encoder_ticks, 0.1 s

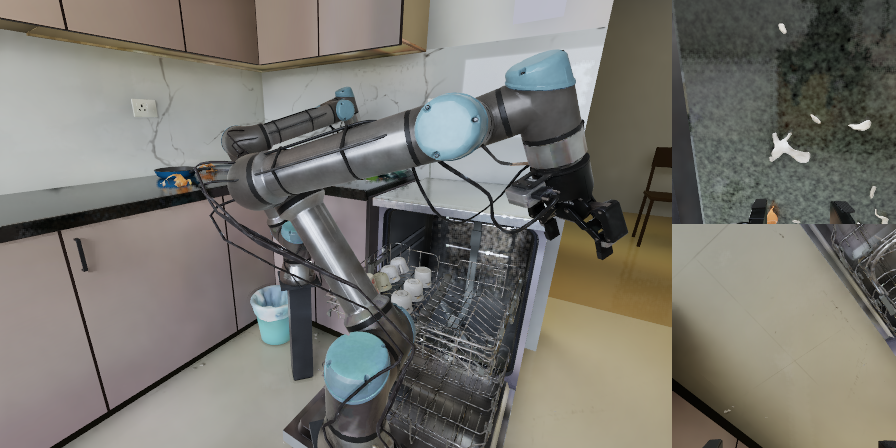R joints 46 -126 110 -95 -71 -41, 377 -445 910, 48 0 -88, -1 100 -1, 87. L joints 101 -114 97 -96 -85 -29, 363 614 953, 37 16 -92, -63 76 -13, 40. Camera -158 -838 1115, 24 92 -30, 97 -26 0
2567,615,3300,963,1241,1579,87,3198,751,3152,950,1077,1718,40

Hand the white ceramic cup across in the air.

2567,615,3300,963,1241,1579,87,3386,897,2975,1031,1051,1585,40
